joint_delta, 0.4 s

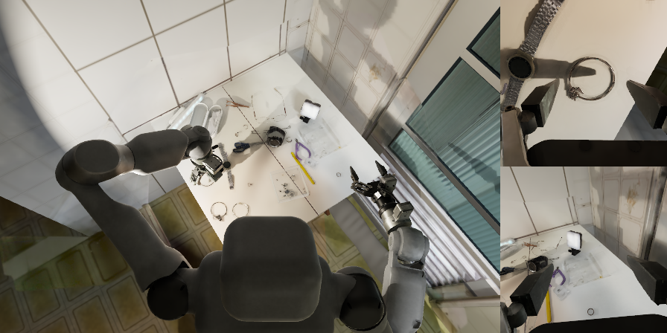R joints -97 64 73 134 40 -34 -24, 425 -331 214, 93 26 -25, 27 -96 -2, 88. L joints 119 56 -64 -104 -26 3 49, 434 215 36, 1 0 -100, -76 65 -1, 80. Camera -39 25 1252, 39 2 -92, 3 -100 -1

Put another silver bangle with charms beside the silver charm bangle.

L519497501516510497494499
